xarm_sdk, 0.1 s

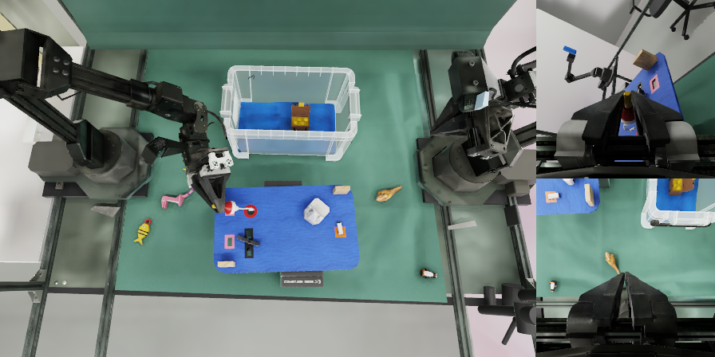R -28 -272 311, 0 43 -91, 100 1 0, 0. L -154 144 208, -95 -28 -13, -3 50 -86, 5. Camera -302 24 873, 30 2 -95, 2 -100 -1
right.set_servo_cartesian([-27.9, -271.9, 310.9, 180.0, -25.2, 90.5])
right.set_gripper_position(0)
left.set_servo_cartesian([-153.8, 143.7, 208.2, -98.5, -29.2, 110.6])
left.set_gripper_position(62)

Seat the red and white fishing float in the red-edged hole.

right.set_servo_cartesian([-28.2, -272.1, 311.0, 179.9, -25.1, 90.6])
left.set_servo_cartesian([-153.7, 146.3, 202.3, -98.9, -29.7, 111.1])
left.set_gripper_position(0)
